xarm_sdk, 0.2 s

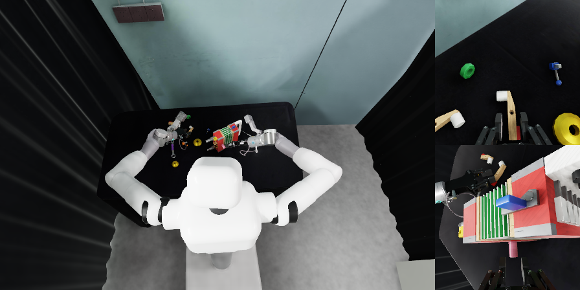R 446 -63 108, 16 77 -62, 33 -63 -70, 22. L 587 192 30, 57 -44 -69, -62 -79 0, 29. Camera -193 4 1278, 48 0 -88, 0 -100 0
right.set_servo_cartesian([446.4, -62.7, 107.7, -131.4, -20.8, 5.6])
right.set_gripper_position(258)
left.set_servo_cartesian([587.3, 192.0, 29.8, -179.7, -46.4, -38.2])
left.set_gripper_position(338)

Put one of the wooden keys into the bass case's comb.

right.set_servo_cartesian([446.5, -62.8, 107.5, -131.5, -20.8, 5.7])
right.set_gripper_position(259)
left.set_servo_cartesian([591.0, 187.9, 23.2, -179.9, -46.5, -38.2])
left.set_gripper_position(333)
